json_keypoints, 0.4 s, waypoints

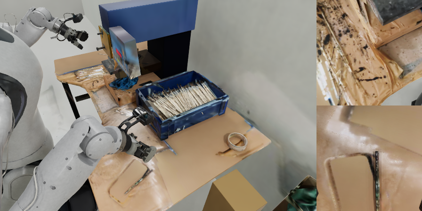R 373 -298 175, 65 17 -74, 26 -96 1, 93. L 353 443 278, 73 -32 -61, -40 -92 1, 121. Camera 212 -709 751, 35 67 -66, 88 -47 0
{"right": {"points": [295.3, -318.0, 263.8, 358.3, -243.6, 173.9, 388.0, -352.5, 175.4]}, "left": {"points": [265.5, 481.8, 351.4, 324.6, 378.7, 279.1, 380.6, 507.6, 277.7]}}

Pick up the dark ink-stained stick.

{"right": {"points": [267.3, -342.1, 225.8, 318.2, -267.5, 128.8, 352.0, -374.6, 129.2]}}
